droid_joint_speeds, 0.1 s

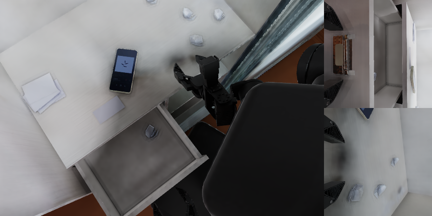R joints 39 -25 21 -139 -31 12 -68, 295 -273 209, 73 -46 -51, -54 -84 -1, 72. L joints 47 31 -32 -82 -1 -46 25, 113 142 73, 89 -31 -33, -33 -94 0, 90. Camera 180 57 949, 13 -19 -97, -83 -56 0

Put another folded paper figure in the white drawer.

[-0.01, 0.03, -0.37, 0.37, 0.11, -0.51, 0.07, 0.32, 0.00, 0.00, 0.00, 0.00, 0.00, 0.00, 0.00, 0.17]
